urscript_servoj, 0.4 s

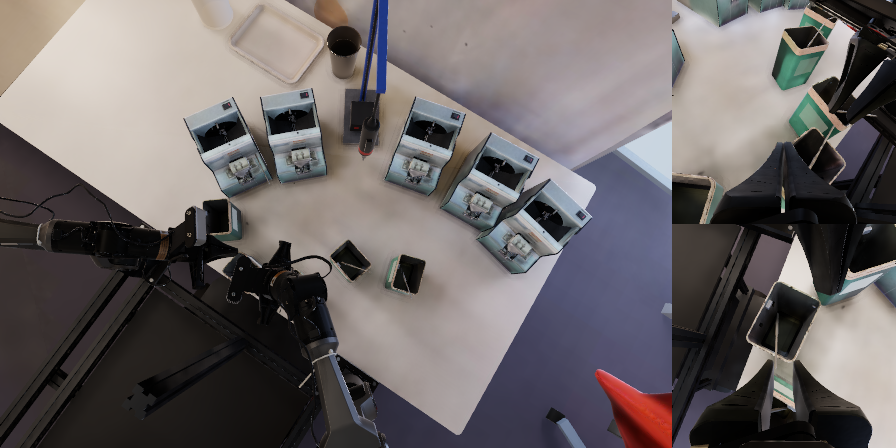R joints 56 82 -58 28 57 -69, 115 -1 175, -13 44 -89, 94 33 2, 14. L joints -60 42 -20 1 20 -21, 122 89 174, 40 -67 -63, -71 -66 25, 0. Camera 171 -138 989, 15 9 -98, 55 -84 1
servoj([0.9689, 1.4285, -1.0173, 0.4872, 0.9997, -1.2051]) # right
rq_move(218) # right
servoj([-1.0513, 0.7346, -0.3554, 0.0195, 0.3523, -0.3582]) # left
rq_move(255) # left

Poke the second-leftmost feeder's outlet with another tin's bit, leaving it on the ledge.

servoj([0.9619, 1.4226, -1.0086, 0.4925, 1.0183, -1.2086]) # right
servoj([-1.0491, 0.7460, -0.3417, 0.0027, 0.3382, -0.3356]) # left
